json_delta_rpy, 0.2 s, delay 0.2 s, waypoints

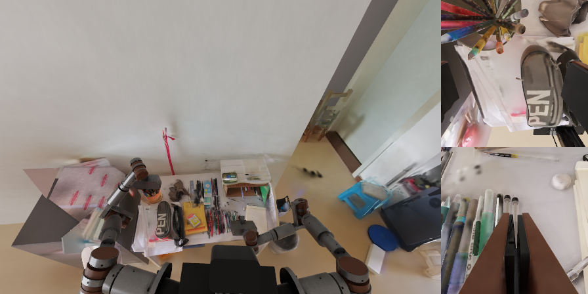R 387 -104 30, 77 15 -61, 9 -99 -13, 2. L 467 444 206, 1 -1 -100, 2 -100 1, 72. Camera -67 45 1222, 67 -1 -74, 3 -100 3

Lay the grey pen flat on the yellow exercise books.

{"right": {"position": {"x": 2.5, "y": -3.3, "z": -2.2}, "rotation": {"roll": 0.1, "pitch": 0.2, "yaw": 0.0}, "grip": 0.00}, "left": {"position": {"x": 0.1, "y": 2.9, "z": 0.1}}}
